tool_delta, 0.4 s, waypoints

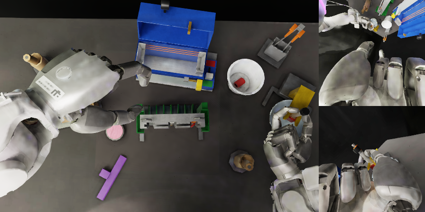R 341 736 106, 42 -33 85, 90 1 -44, 11, tips -48 -78 195, -46 -94 195, -29 -70 100, -9 -76 95, 9 -85 85. L -36 477 97, 58 82 2, 22 -18 96, 30, tips -47 77 194, -44 114 194, -23 78 97, -4 79 91, 17 85 83. Camera 866, -1 99 16, 100 1 0

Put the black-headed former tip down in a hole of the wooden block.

R511500504500500500489 L500500500500500500502t500500500i500500500m500500500r500500500
